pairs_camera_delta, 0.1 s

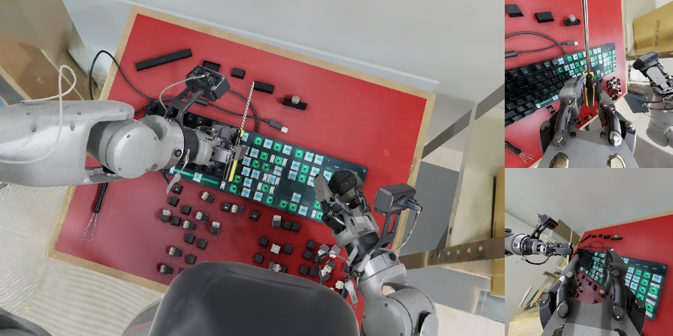R 124 16 1068, -41 -86 31, 72 -9 69, 44. L -27 -32 1095, 65 1 76, 71 36 -61, 17. Camera 1218, 0 -17 -99

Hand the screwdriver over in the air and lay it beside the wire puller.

R: position x=+13 y=+4 z=+1 rotation rx=-0.3 ry=+0.4 rz=-0.2 grip=+1 | L: position x=-53 y=+33 z=+5 rotation rx=-2.6 ry=-9.2 rz=-0.5 grip=-17
